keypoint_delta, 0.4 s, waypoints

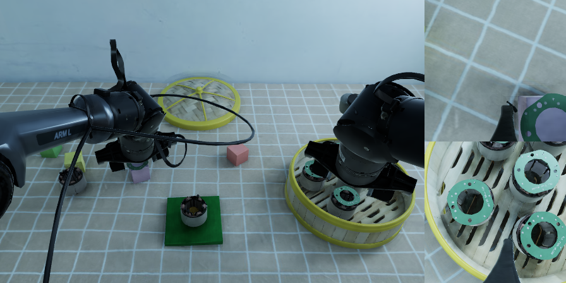R 223 391 350, 26 87 41, 85 -1 -53, 59. L -148 468 469, -20 88 44, 92 2 39, 57. Camera 514, 0 67 75, 100 -1 0

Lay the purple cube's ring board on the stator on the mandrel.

R500500500496500502504500497 L500500500478501490521501509
